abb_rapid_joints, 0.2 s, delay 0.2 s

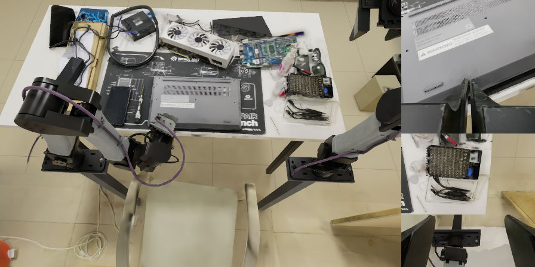R joints -10 86 111 -87 -4 -11, 276 -443 314, 47 -1 -88, 2 -100 2, 87. L joints -94 109 26 53 -71 -22, 133 90 38, 92 -35 -16, -37 -92 -13, 3. Camera -240 -13 773, 42 1 -91, 4 -100 1
T_ROB_R: MoveAbsJ [-10.4,85.6,110.5,-87.2,-4.4,-10.7], vmax, fine, tool0;
T_ROB_R: g_MoveTo 87.0;
T_ROB_L: MoveAbsJ [-94.2,109.4,25.9,52.5,-71.5,-22.2], vmax, fine, tool0;
T_ROB_L: g_MoveTo 2.7;

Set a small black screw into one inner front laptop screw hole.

T_ROB_L: MoveAbsJ [-93.0,109.6,26.7,53.2,-70.7,-20.5], vmax, fine, tool0;
T_ROB_L: g_MoveTo 0.0;
